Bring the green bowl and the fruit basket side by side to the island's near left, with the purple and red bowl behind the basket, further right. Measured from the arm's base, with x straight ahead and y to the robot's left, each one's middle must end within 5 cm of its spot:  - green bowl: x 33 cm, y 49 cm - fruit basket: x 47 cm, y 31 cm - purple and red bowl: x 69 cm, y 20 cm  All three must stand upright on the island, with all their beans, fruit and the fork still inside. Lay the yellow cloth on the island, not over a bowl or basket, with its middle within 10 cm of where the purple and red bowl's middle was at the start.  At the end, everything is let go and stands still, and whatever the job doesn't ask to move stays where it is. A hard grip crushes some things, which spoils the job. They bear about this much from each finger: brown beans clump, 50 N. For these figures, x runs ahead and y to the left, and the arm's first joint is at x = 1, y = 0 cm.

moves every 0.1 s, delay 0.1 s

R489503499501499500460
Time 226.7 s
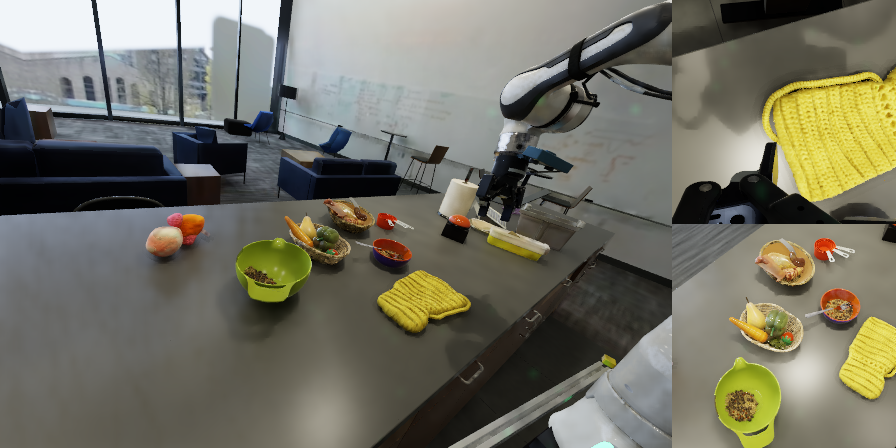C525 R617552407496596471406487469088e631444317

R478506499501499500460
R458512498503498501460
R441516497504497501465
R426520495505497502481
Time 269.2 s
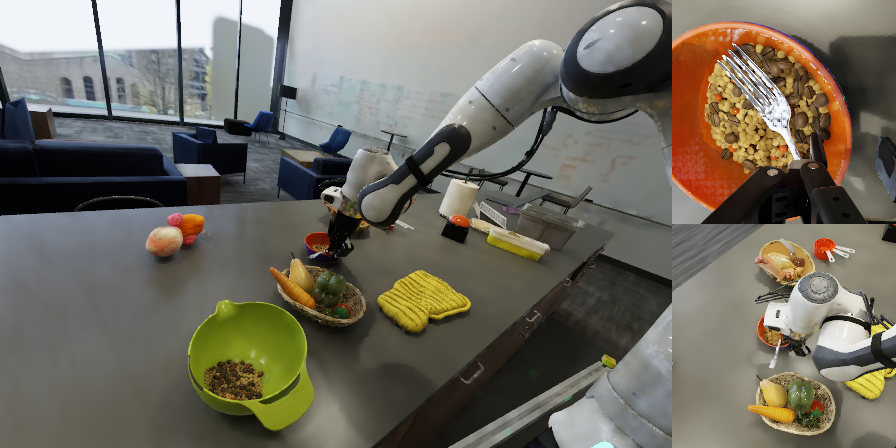C525 R519608423488598515537519409037e595471356

R566450489491489491500
R586468489488486489500
R595484489488486488500
R596496489487486488500
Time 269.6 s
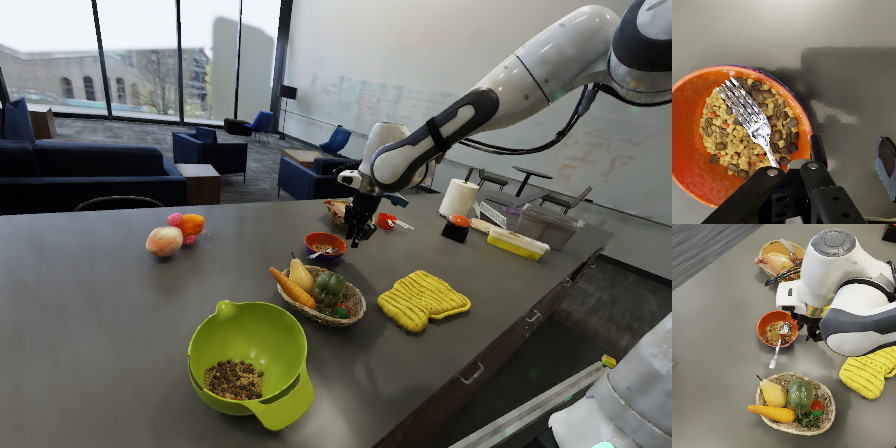C525 R535594423495600504548506413037e605462352

R592502489487486488500
R582505488488486489500
R574506489489487490500
R559505491492491493500
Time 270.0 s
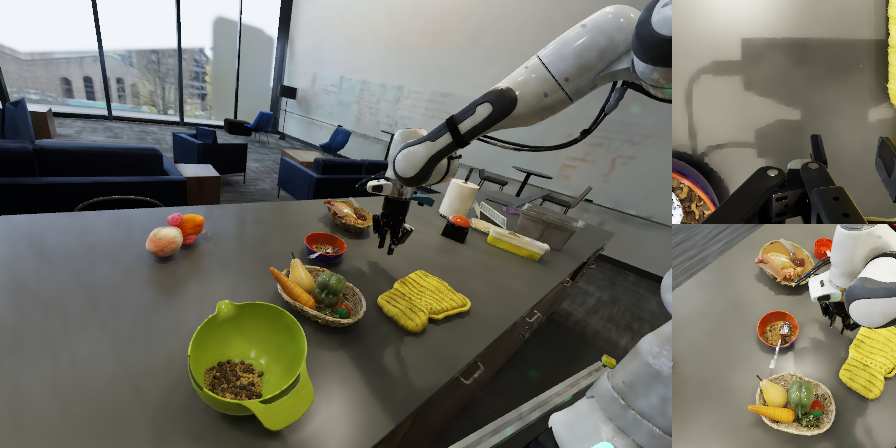C525 R561596422507599489560487421037e612460352

R549504493495494494500
R533501494498496496500
R521499495500497497500
R513497495501498497500
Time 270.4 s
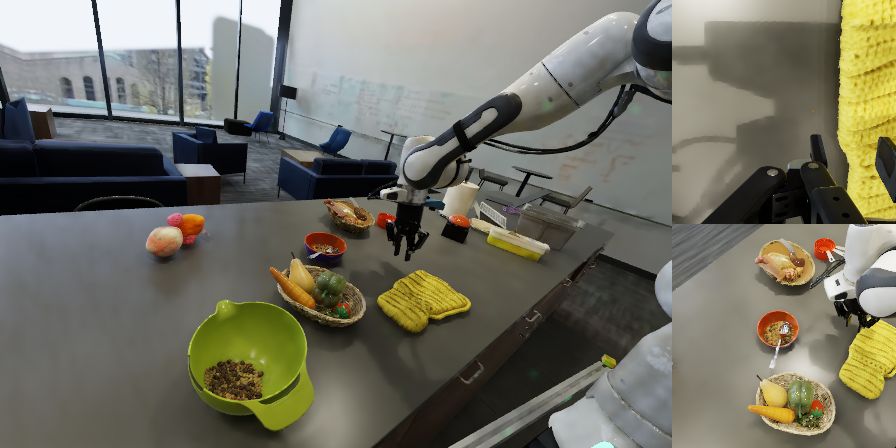C525 R572598421511598483565480426037e615460353

R511496496502499497500
R511496496502499497500
R510496496502499497500
R510496497502499497500
R508495498502500498500
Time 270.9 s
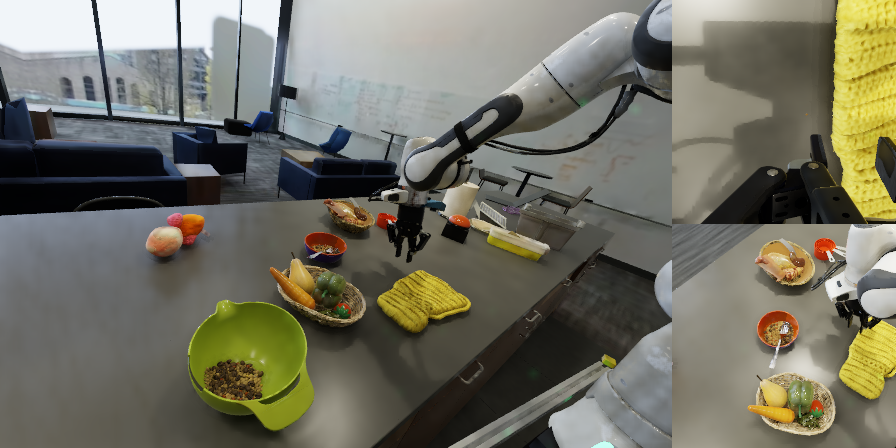C525 R574599420512598483565479427037e615459353

R505495499
R502497499
hold
hold
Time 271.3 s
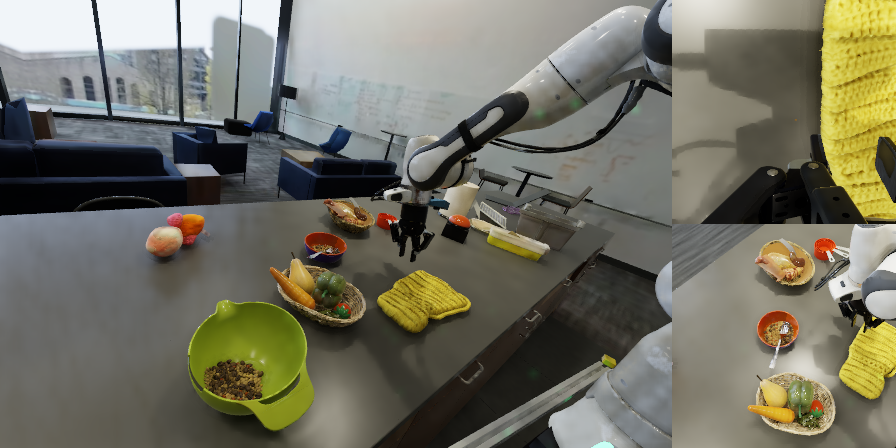C525 R576597419514598484566479428037e615458351

R498503501
R498503502
R498503503
R498503502
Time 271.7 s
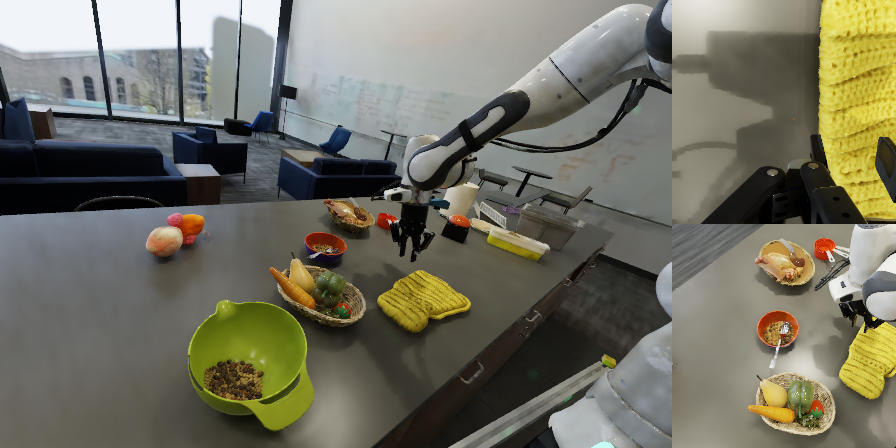C525 R576597419514598484565479427037e615458351

R499503502
R499503501
R499503501
R499502501
R499502501
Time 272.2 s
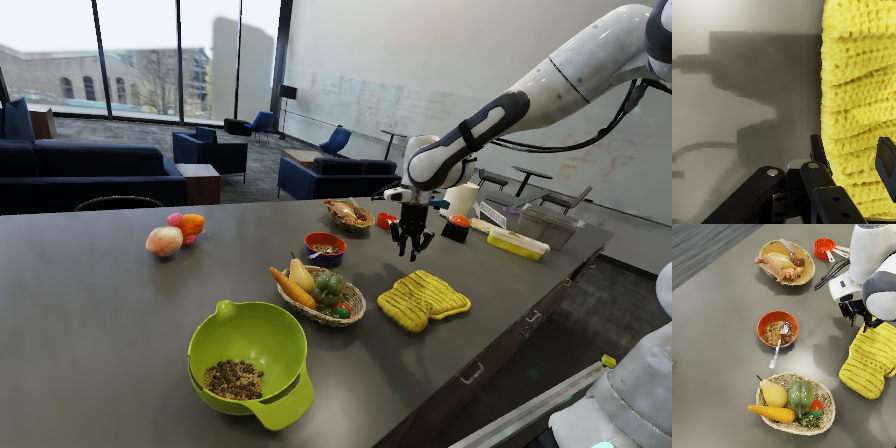C525 R576597419514598484565479427037e615458351

hold
hold
hold
hold
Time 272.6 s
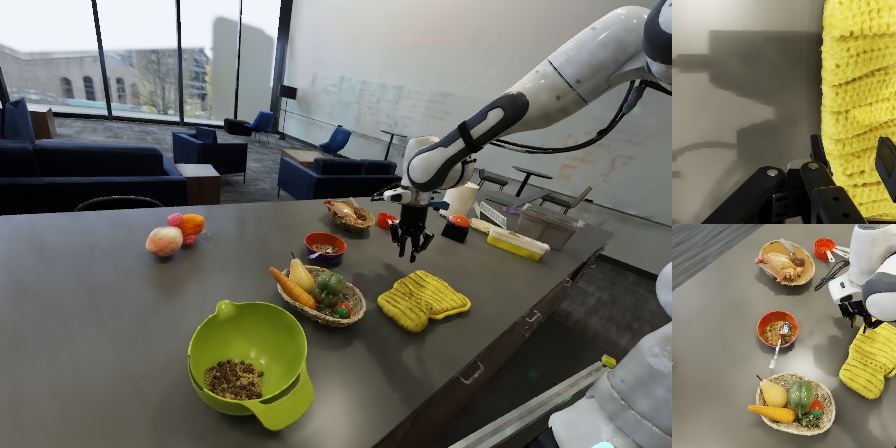C525 R575598419514598484565479427037e615458351

R499499502
R502508499500499500500
R504516495500498500500
R506528492
R508538488500497500500
R509540487
R508539488
